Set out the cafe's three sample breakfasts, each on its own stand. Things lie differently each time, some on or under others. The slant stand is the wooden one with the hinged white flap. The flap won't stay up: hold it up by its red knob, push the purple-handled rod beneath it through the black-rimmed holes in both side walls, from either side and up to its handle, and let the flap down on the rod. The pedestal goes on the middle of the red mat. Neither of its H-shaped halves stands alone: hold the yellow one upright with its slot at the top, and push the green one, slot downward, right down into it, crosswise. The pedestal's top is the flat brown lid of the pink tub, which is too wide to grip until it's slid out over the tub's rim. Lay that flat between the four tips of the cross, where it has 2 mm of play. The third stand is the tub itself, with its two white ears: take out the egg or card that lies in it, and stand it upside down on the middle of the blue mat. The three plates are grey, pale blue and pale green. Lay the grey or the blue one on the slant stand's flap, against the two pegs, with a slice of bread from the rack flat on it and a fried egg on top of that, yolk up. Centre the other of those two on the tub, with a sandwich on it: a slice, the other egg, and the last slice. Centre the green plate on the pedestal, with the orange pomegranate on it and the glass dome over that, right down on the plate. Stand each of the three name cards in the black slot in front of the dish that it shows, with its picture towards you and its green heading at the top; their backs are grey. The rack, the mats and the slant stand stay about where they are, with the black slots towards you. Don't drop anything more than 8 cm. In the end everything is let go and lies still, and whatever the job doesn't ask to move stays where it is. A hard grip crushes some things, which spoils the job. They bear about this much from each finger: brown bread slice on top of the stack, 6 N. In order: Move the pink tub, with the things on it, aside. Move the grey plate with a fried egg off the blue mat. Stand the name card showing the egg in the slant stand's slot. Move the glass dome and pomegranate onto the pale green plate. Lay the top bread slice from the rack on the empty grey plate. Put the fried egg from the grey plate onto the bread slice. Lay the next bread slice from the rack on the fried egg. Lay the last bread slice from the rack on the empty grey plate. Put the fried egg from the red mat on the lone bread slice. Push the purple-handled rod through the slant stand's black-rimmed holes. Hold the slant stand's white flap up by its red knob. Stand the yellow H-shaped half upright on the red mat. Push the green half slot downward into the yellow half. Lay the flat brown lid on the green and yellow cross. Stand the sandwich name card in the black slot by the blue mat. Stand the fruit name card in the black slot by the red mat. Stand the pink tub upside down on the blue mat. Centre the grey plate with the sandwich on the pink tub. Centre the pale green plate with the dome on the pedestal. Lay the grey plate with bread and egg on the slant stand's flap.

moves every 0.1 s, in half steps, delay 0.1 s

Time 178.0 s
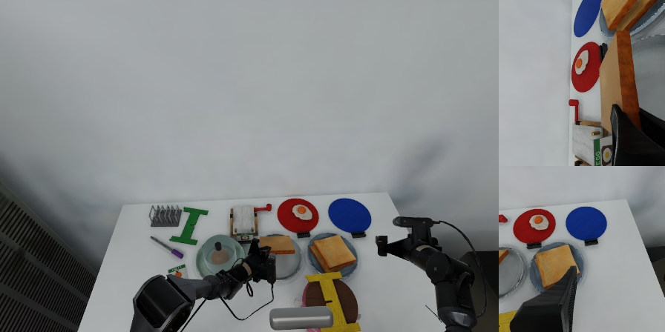C546 R604677347506571570600498493098 L514715359556546569501583444009

L504504498
hold
hold
hold
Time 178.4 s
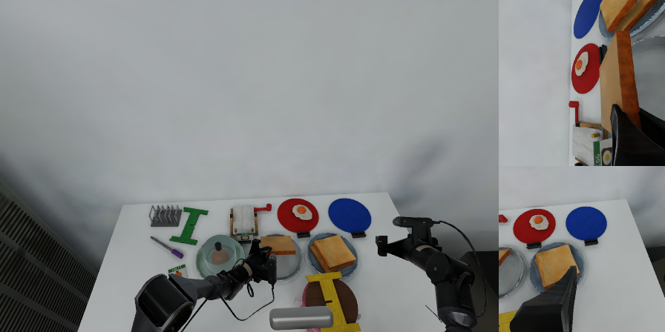C546 R604677347506571570600498493098 L515716359557545569501583444009

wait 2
L501516496499500502500
L502528494
L503536492
L499538492
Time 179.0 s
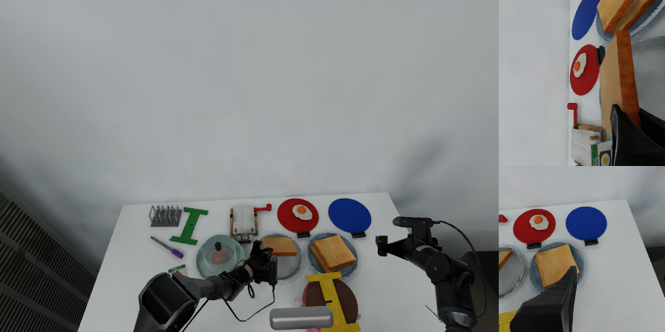C546 R604677347506571570600498493098 L516718358558545568500583445009

L497532495
L495524496
L494514498497498500510
L494508498497498500510
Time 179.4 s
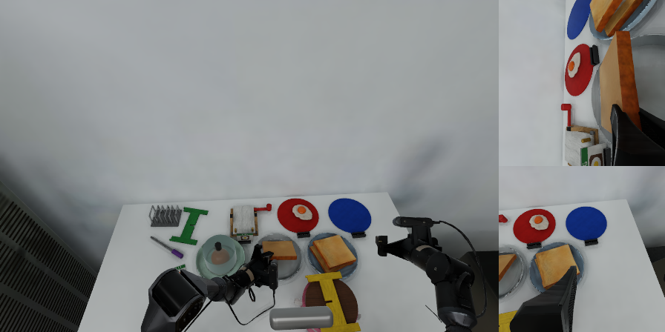C546 R604677347506571570600498493098 L516722357558545568499583445011

L493506499497498500505
L493506499
L494506498
L493506499
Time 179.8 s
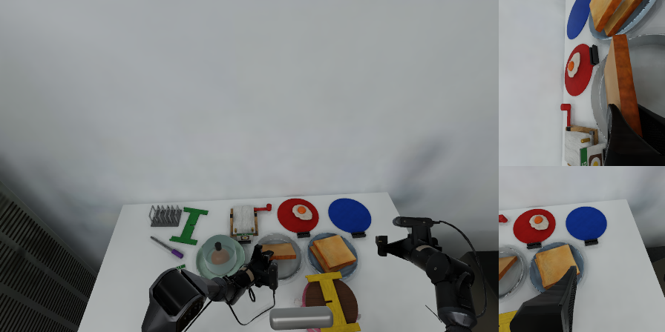C546 R604677347506571570600498493098 L516723357558545568499583445018

L497514498489502511515
L502520497478506521515
L508522493474510530524
L513514493474514533517
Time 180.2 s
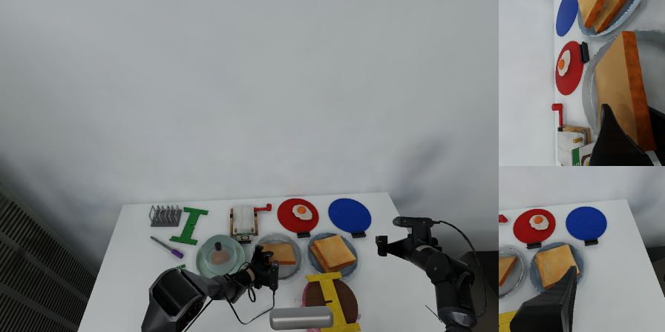C546 R604677347506571570600498493098 L516726356555555563493579439036

L513510493477514536523
L511510493479514537516
L509510492480514538510
L509512489481514541500
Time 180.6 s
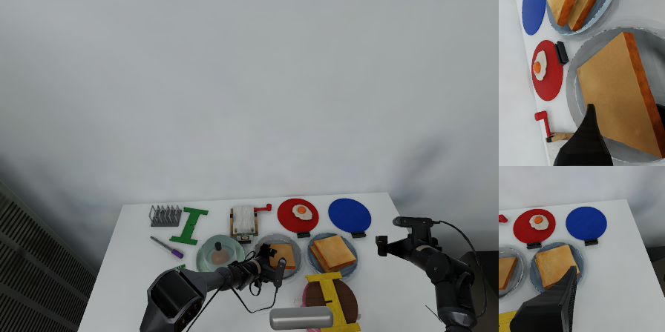C546 R604677347506571570600498493098 L518729356547572551475567430063

L509516489482514542500
L504520488483512545500
L502512478487508536500
L499500472492504527500
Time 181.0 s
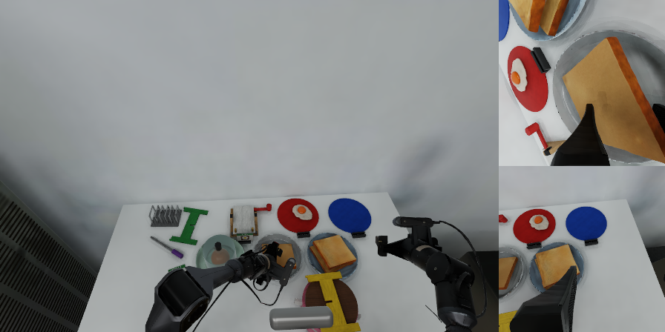C546 R604677347506571570600498493098 L519731354533585541456552427065

L499488466496502515500
L499482466498500509500
L501480486
L502484501
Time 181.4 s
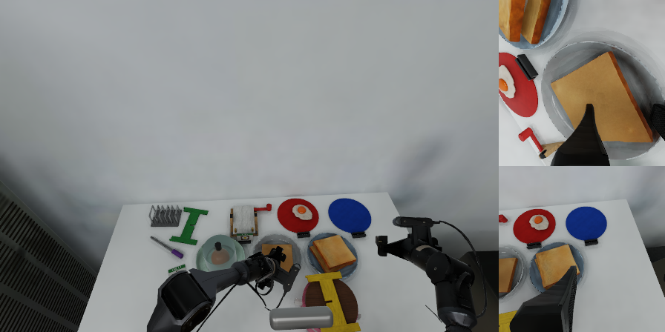C546 R604677347506571570600498493098 L520731349527589538451546426065

L501488511
L505488516
L506492518
L506498518
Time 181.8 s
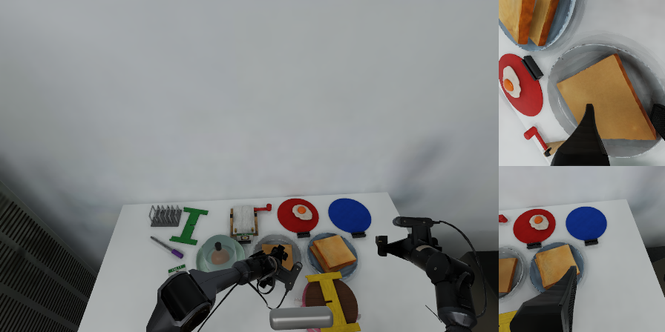C546 R604677347506571570600498493098 L521729351527588539451547427065

L506498518
L505498519
L502498514
L499498507
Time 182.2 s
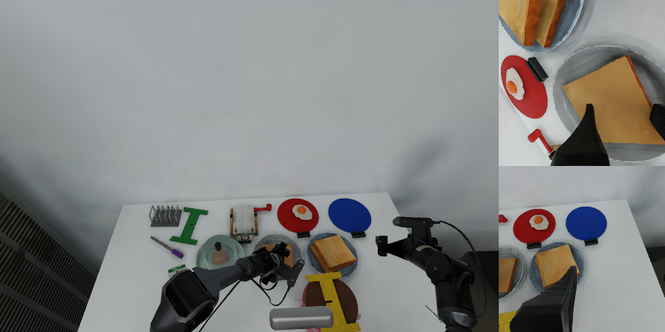C546 R604677347506571570600498493098 L523730353527588539450547427065

L491490485
L487482472
L485480468
L475466460
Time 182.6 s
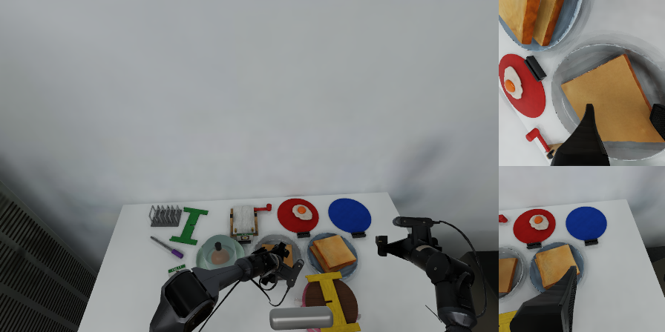C546 R604677347506571570600498493098 L522729352526589538451546426065

L463456453
L469464465
L481476482
L491488493
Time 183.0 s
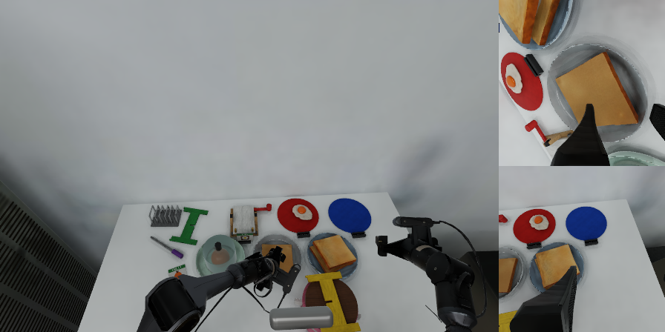C546 R604677347506571570600498493098 L518724346527589538451547426065

L494492495
L494492495
L494492495
L495494496
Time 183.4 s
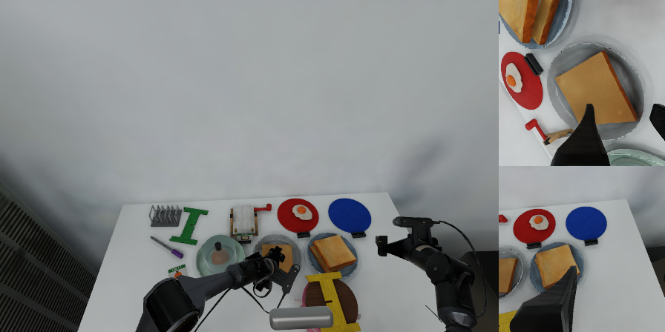C546 R604677347506571570600498493098 L518724346526589538451546426065

L497496498
hold
hold
hold
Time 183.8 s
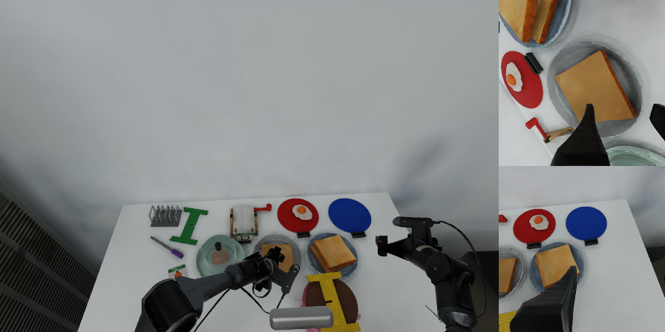C546 R604677347506571570600498493098 L517723345526589538451546426065

hold
R483508522497494500500 L497482498500498497500
R464516546493490499500 L492464497500496497500
R455518561490486497500 L489452494500494497500
R456528570488488496495 L478452493498486496496
R456534570488488496495 L471454492498478493500
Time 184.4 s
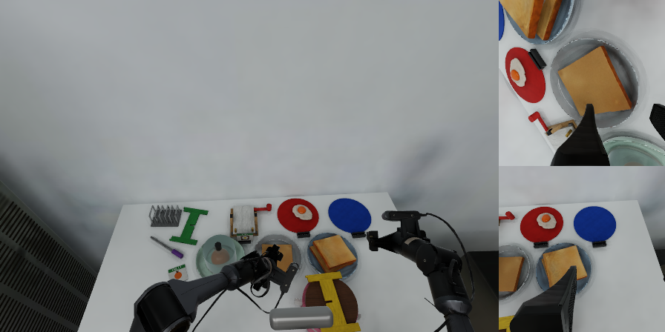C546 R598679353501574567600498500098 L515718345525589539452546425064

R455538567490488497500 L465458493497472490500
R455538567490486497500 L459468494497468490500
R453540567491486495500 L458476495497468490500
R454538566491486495500 L458480498497468490500
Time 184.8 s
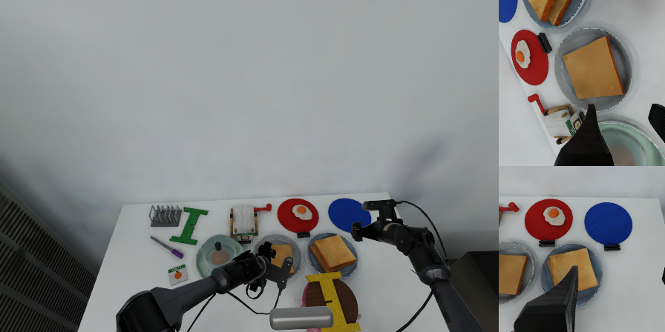C546 R590685363497579561600497508094 L510711343524588542466548419062

R454540566491486495495 L460482499499468492493
R454542566491486495495 L460482502498468493493
R454544563490484497500 L459484504498468493500
R454546563490484497500 L459486504499468492500
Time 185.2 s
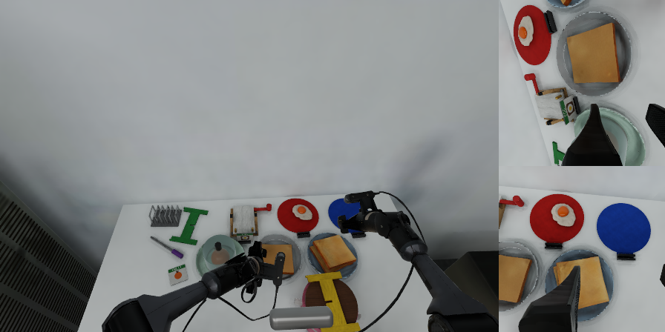C546 R582692374494583556599496516090 L504707342520587545483548414055

R454546563490484497500 L461488505499468492500
R450546560490484497500 L461488505499468492500
R448548561490484497500 L461490508497468490500
R447550558488486499500 L461490508497468490500
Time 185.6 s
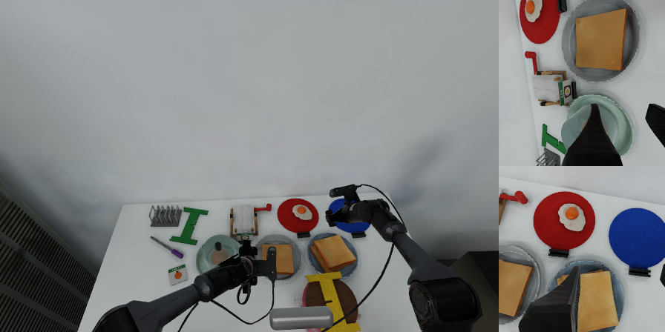C546 R576699384492586551597496524090 L498705342516586548500548412055

R450550555488486499500 L462492506498468493500
R451552553487484497500 L462492506498468493500
R451554553487484497500 L462494506499468492500
R451552550487484497500 L462494506499468492500
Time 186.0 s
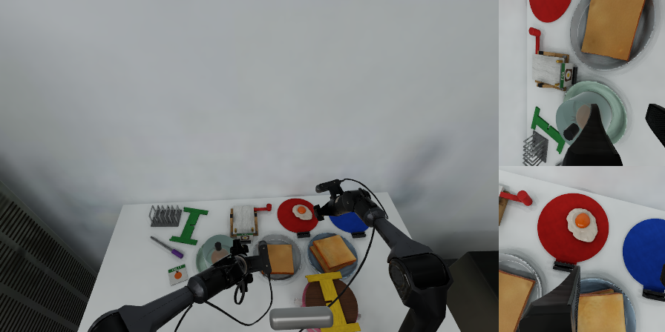C546 R568707395489589545595496531090 L493703342512586549517547413055

R449554549487484497500 L463494509499468492493
R449556549487484497500 L463494509499468492493
R450556547487486497500 L463496509499468492500
R454560546486486499500 L463496509499468492500
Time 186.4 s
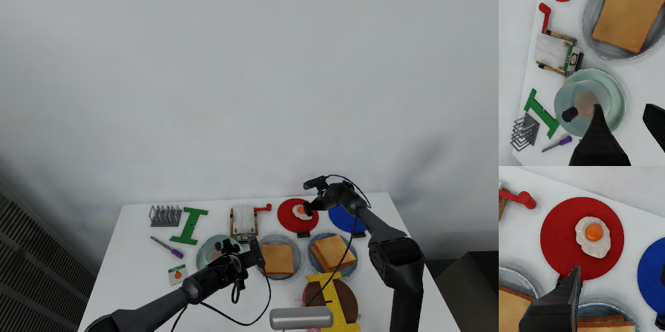C546 R561716404487591539592496538090 L487702343507586550534545418049

R456562544487486500500 L463496509499468492500
R455562541488486499500 L464496507498468493500
R469542524491490498500 L457498510497464490500
R479524507493494499500 L451498510497458490500
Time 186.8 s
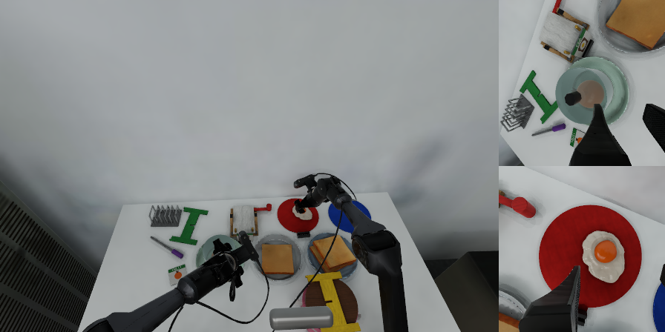C546 R555725413486593533590498544090 L482702344502586551550543425049

R490508497 L450498512497454488500
R492502497 L449500511497454488500
R494504495 L450498512498454486493
R494504495 L450498512498452486493
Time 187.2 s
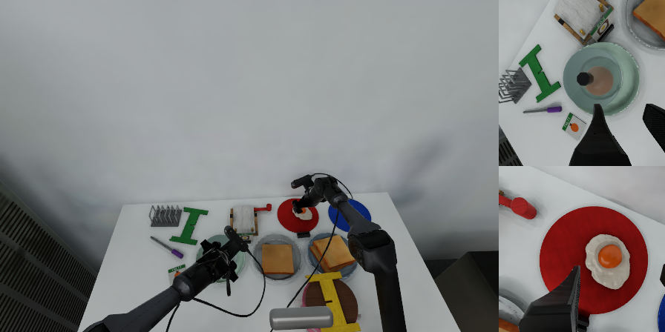C546 R553726414486594531589498545090 L474702345495587549569538439047

R494506495 L452502513498452486500
R495504496 L452502513498452486500
L453502514498452486500
L455504516498454486500
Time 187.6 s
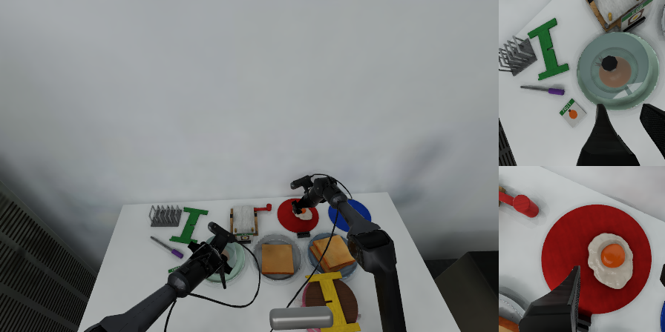C546 R553727413485594530589499546090 L465702346488588547585533459042

L456506517497454485500
L458508518497452485500
L458512518497452485500
L458514518497452485500
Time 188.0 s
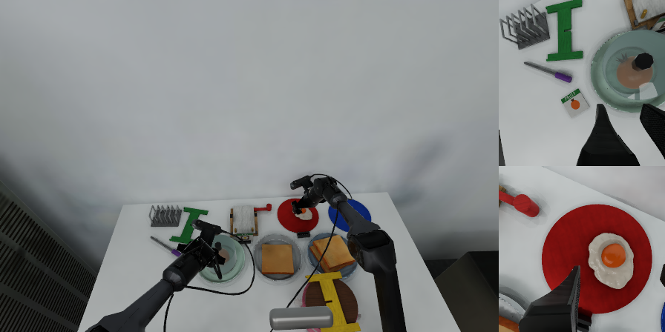C546 R553727413485594530589499546090 L457702348483589543595527483042

L458516518497452485494
L458516518495454486495
L458518521495454486500
L458518521497454485500
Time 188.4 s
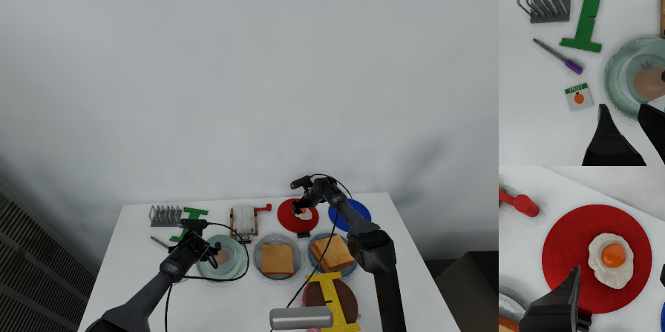C546 R553727413485594530589499546090 L450704350479591537598520508037

L458520521497452485500
L458522521497452485500
L459524524497452485500
L460526525497452485500
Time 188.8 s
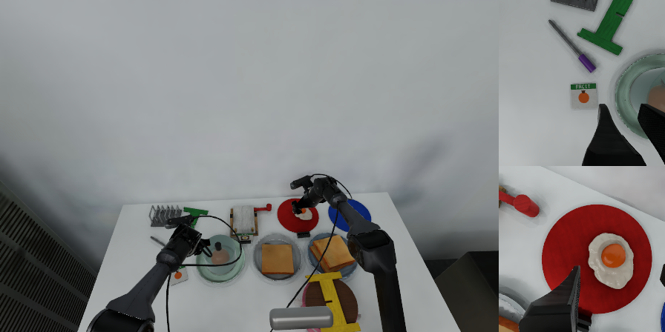C546 R553727413485594530589499546090 L443707353477592530594513532037

L460530525497452485500
L462532526497454485500
L461536528497454485500
L461538528497454485500
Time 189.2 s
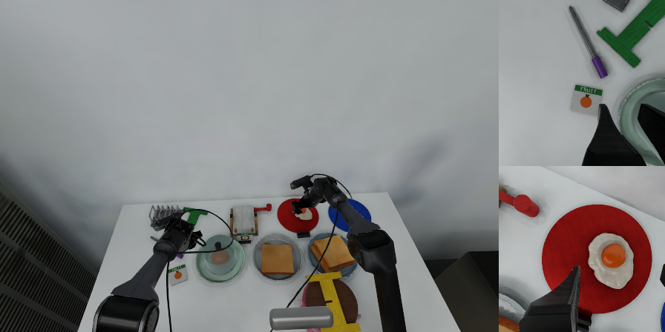C546 R553727413485594530589499546090 L437711357477594523583507555037

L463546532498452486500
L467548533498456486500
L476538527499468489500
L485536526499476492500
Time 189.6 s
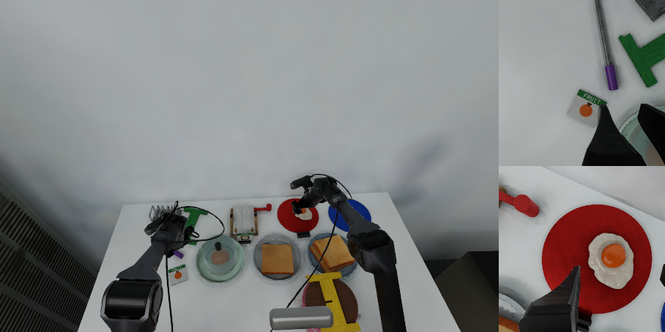C546 R553727413485594530589499546090 L431717360477596515567504574037

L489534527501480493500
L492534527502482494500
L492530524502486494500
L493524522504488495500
